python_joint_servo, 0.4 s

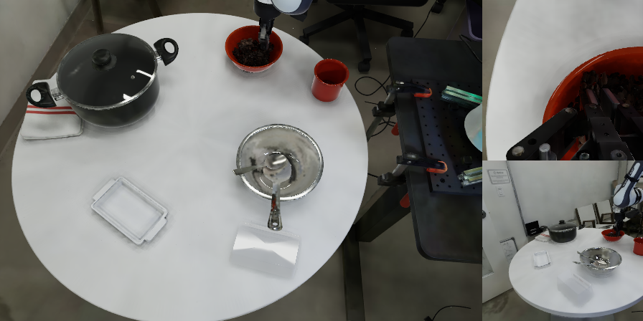R joints -37 47 5 -108 -10 155 -16, 520 -317 46, -1 0 -100, 14 99 0, 12. Camera 539 467 814, 3 -46 -89, -100 -7 1
arm.servo_j([-0.653, 0.815, 0.090, -1.890, -0.174, 2.712, -0.287])
arm.gripper.move(0.012)

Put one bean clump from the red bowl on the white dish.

arm.servo_j([-0.651, 0.809, 0.090, -1.895, -0.174, 2.710, -0.283])
arm.gripper.move(0.000)
